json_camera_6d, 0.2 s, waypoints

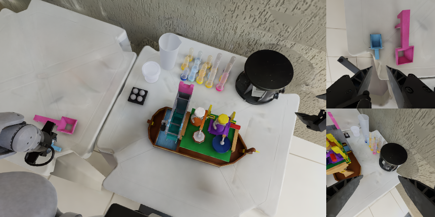R 431 -9 666, -25 -22 94, 81 -59 8, 82. L -397 136 822, -4 30 95, 35 -89 29, 32. Camera 897, 0 -39 -92
{"right": {"position": [0.431, -0.009, 0.666], "rotation": [-0.539, -0.780, -0.318, 0.805, -0.588, 0.076], "gripper": 0.082}, "left": {"position": [-0.397, 0.136, 0.822], "rotation": [-0.937, -0.342, 0.069, 0.347, -0.892, 0.291], "gripper": 0.032}}

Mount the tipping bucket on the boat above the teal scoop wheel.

{"right": {"position": [0.431, -0.009, 0.666], "rotation": [-0.542, -0.777, -0.321, 0.802, -0.592, 0.078], "gripper": 0.082}, "left": {"position": [-0.401, 0.143, 0.838], "rotation": [-0.940, -0.341, 0.019, 0.327, -0.882, 0.339], "gripper": 0.032}}
